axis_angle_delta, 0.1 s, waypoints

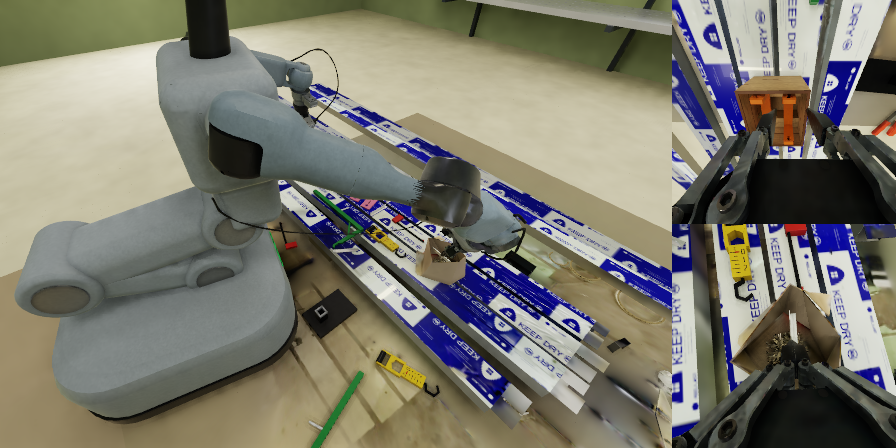R 573 -211 145, 2 45 -89, 99 14 10, 0. L 325 543 258, -3 12 -99, -97 -26 0, 43. Camera -43 -671 973, 29 64 -71, 91 -41 0

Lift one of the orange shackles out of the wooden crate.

right position: -0.1 0.0 0.0; rotation: -0.20 0.98 0.07 0.3; gripper: 1.7
left position: 0.2 0.0 -1.2; rotation: 0.08 0.92 0.37 0.6; gripper: 4.4
